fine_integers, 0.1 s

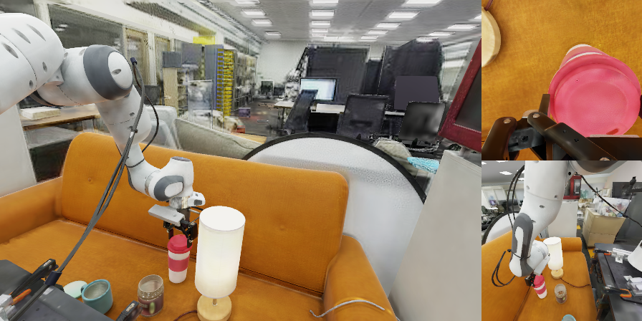R 585 56 167, -7 0 -100, 9 100 -1, 88. Camera -42 -433 800, 87 35 -34, 40 -92 6
58517,5569,16737,-1357,-30679,63,8800

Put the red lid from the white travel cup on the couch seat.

58593,5616,16667,-1422,-30726,-24,8800
